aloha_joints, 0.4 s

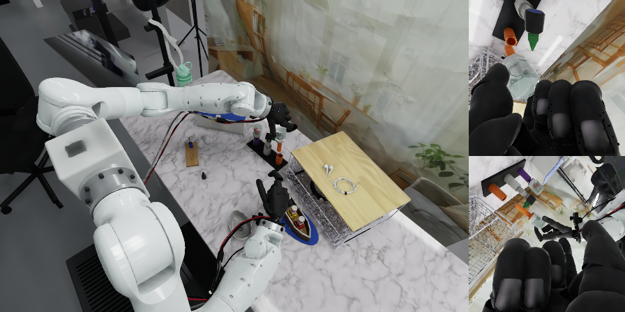R joints -104 -57 76 -95 -15 -35 -11, 404 -132 224, 8 97 21, -99 11 -11, 29, tips 0 -124 193, 17 -152 190, 11 -119 114, 15 -111 103, 21 -115 96. L joints 32 -73 -29 -71 59 -2 -40, 609 5 210, 2 -4 -100, 96 -27 3, 43, tips -37 128 204, -28 174 203, -11 118 119, -7 114 105, 2 117 92. Camera 42 -428 964, 37 47 -80, 79 -61 0
[0.567, -1.274, -0.514, -1.246, 1.024, -0.043, -0.692, 0.48, -0.037, 0.128, 0.204, -0.028, 0.174, 0.203, -0.011, 0.118, 0.119, -0.007, 0.114, 0.105, 0.002, 0.117, 0.092, -1.809, -0.990, 1.329, -1.653, -0.266, -0.608, -0.194, 0.31, 0.000, -0.124, 0.193, 0.017, -0.152, 0.190, 0.011, -0.119, 0.114, 0.015, -0.111, 0.103, 0.021, -0.115, 0.096]

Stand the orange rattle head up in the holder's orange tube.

[0.527, -1.365, -0.459, -1.108, 1.072, -0.051, -0.685, 0.00, -0.037, 0.128, 0.204, -0.028, 0.174, 0.203, -0.011, 0.118, 0.119, -0.007, 0.114, 0.105, 0.002, 0.117, 0.092, -1.809, -0.990, 1.329, -1.653, -0.266, -0.608, -0.194, 0.35, 0.001, -0.125, 0.192, 0.018, -0.152, 0.190, 0.011, -0.119, 0.114, 0.015, -0.111, 0.103, 0.021, -0.115, 0.096]
